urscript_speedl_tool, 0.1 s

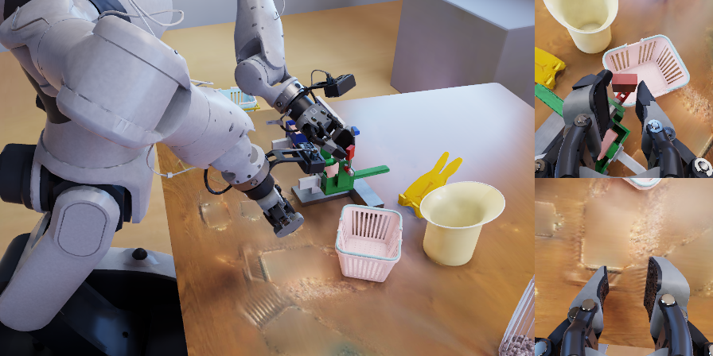R 43 661 770, 47 86 17, 34 0 -94, 34. L 163 601 929, 71 48 -51, -56 -5 -83, 20. Camera 822, 0 59 81, 100 0 0

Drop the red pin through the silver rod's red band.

speedl(in_tool([0.000, 0.000, 0.000, 0.00, 0.00, 0.00]), a=5) # right
rq_move(183) # right
speedl(in_tool([-0.008, 0.002, 0.003, -0.10, -0.06, 0.00]), a=5) # left
rq_move(243) # left
